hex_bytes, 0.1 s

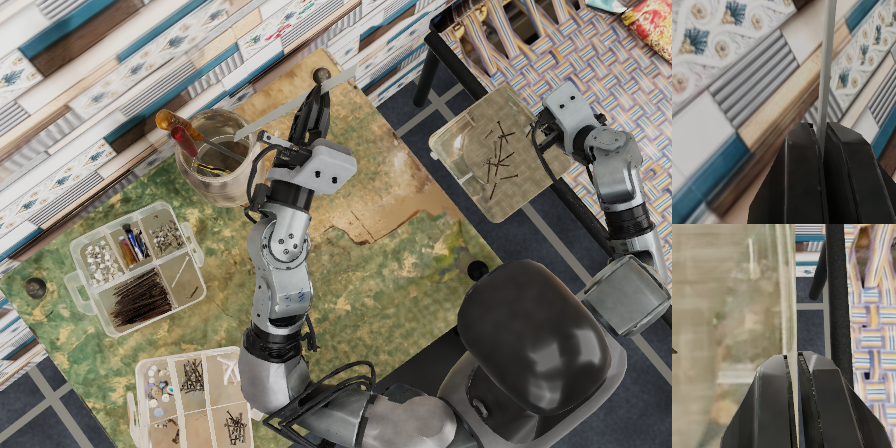R 330 1220 393, -41 75 52, 79 0 61, 2. L -12 854 305, 27 -4 96, 84 50 -22, 2. Camera 1258, 1 98 18, 100 -1 0

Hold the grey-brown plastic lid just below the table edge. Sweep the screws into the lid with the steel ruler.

7FE804800800800800FFF7E176F8118D37E37A6FFF
